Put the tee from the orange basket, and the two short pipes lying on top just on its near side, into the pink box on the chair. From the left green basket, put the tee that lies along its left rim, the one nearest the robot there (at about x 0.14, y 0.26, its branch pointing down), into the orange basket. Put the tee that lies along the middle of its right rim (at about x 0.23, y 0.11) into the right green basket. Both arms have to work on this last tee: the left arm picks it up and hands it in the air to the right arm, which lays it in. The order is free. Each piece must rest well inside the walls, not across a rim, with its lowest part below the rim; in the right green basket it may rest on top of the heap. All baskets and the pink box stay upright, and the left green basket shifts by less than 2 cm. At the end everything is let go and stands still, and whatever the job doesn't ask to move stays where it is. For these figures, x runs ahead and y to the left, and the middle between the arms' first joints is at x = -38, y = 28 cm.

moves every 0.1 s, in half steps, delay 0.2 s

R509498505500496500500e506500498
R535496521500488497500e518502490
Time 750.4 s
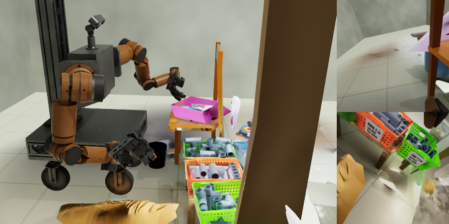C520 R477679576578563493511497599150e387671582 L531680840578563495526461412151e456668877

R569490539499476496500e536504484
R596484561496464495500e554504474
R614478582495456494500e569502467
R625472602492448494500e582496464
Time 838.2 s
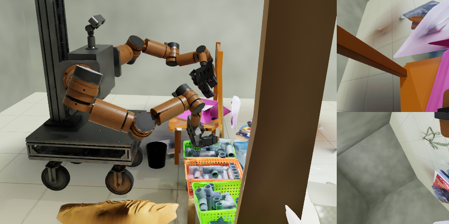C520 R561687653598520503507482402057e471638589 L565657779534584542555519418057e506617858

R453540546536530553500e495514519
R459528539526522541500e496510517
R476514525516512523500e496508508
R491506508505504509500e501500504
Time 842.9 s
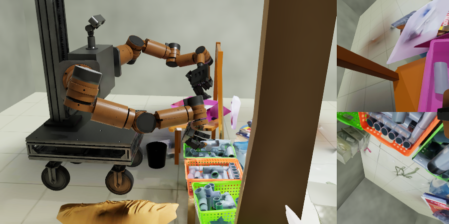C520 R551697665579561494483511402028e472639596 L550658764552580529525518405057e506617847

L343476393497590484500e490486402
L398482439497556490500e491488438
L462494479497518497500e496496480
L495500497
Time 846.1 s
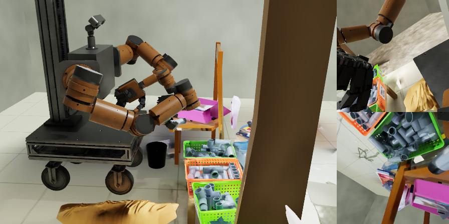C520 R497669683558569544540523411028e469642595 L440668713517556419403495477057e485628798

R372482457492452494500e495508497
R409492461495464494500e495506497
R451498475497480497500e496504498
R484500490499494498500e500500500
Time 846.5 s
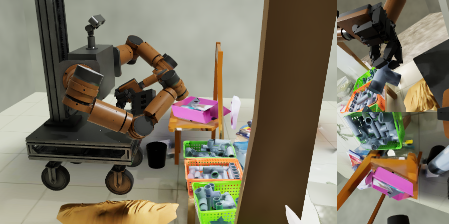C520 R468664675541569559571516431028e468644594 L440668713517556419403495477057e485628798

hold
hold
hold
hold
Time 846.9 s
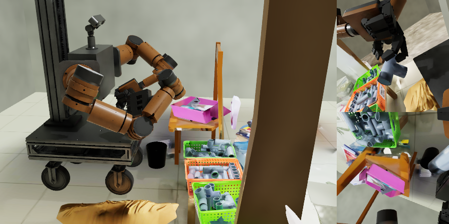C520 R466664673540569560573516433028e468644596 L440668713517556419403495476057e485628798

R489504509498490491500e504494515
R462512526496470470500e507486546
R436518542494448445500e507478575
R425518551495432431500e503468596
R428510548499428429500e497466598
R441502541502438439500e492470584
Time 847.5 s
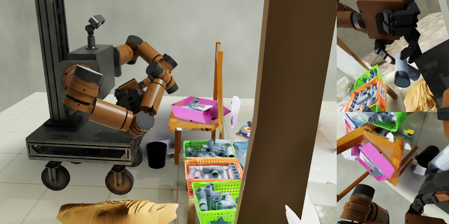C520 R454668681539557572592482464028e468640607 L440668713517556419403495476057e485628798

R462498526502462462500e492482550
R486500509501486486500e497494518
R498500501
hold
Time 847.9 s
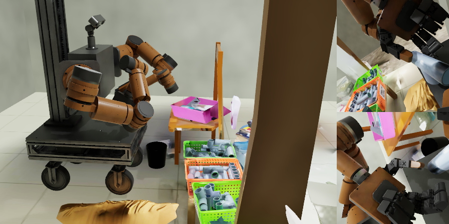C520 R445668687531545584588454492028e467635620 L440668713517556419403495476057e485628798

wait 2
R499508498498500501500
R499514498
R499522498498502504500e513488481
R497526497497502505500e515486477
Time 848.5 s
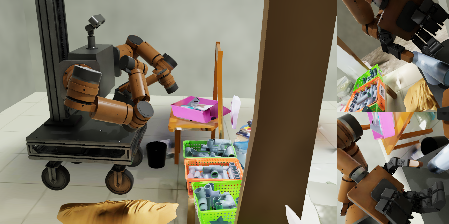C520 R445670687530545584588454493028e468635620 L440668713517556419403495476057e485628798

R503518495
R499512498498500501500
R499516498497500503500
R499510498
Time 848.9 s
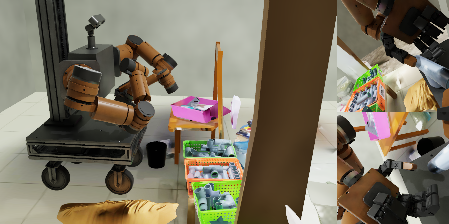C520 R445674686530547583590456493028e469635617 L440668713517556419403495476057e485628798

Re506492495
R500500500500500500530e506492495
R503500500500500500530
R500500500500500500508
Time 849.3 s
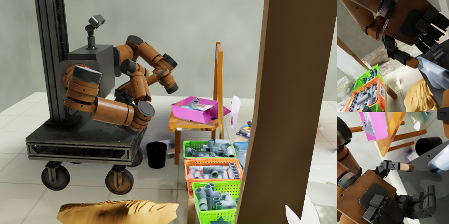C520 R445675686530549582590457493048e469635617 L440668713517556419403495476057e485628798

hold
hold
hold
R498492491
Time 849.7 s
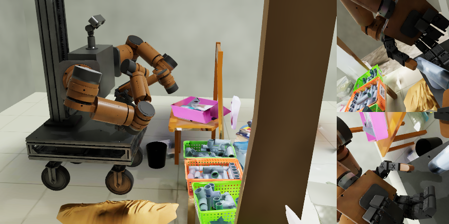C520 R445675686530549582590457493057e469634616 L440668713517556419403495476057e485628798

R496484483
R495484481
R495484481
R495484481
R495482481
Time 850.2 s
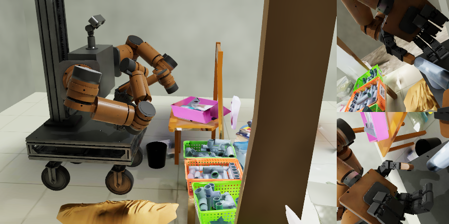C520 R443672682530549582590457493057e470634615 L440668713517556419403495476057e485628798

R495482481
R496484483
R498492491
hold
